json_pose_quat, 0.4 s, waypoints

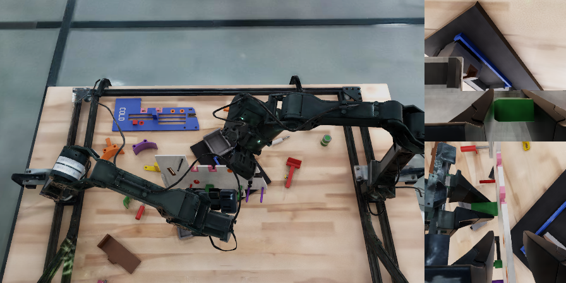R 32 -32 204, -20 53 -82, 89 -25 -38, 24. L -20 30 106, 58 -26 -77, 10 96 -25, 22. Camera -310 11 1041, 43 1 -90, 0 -100 -1
{"right": {"position": [0.032, -0.032, 0.204], "rotation": [0.290, -0.786, -0.542, -0.072], "gripper": 0.024}, "left": {"position": [-0.020, 0.030, 0.106], "rotation": [0.308, 0.007, 0.942, -0.134], "gripper": 0.022}}

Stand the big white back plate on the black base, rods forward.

{"right": {"position": [0.025, -0.007, 0.165], "rotation": [0.305, -0.772, -0.553, -0.073]}, "left": {"position": [-0.020, 0.030, 0.105], "gripper": 0.001}}
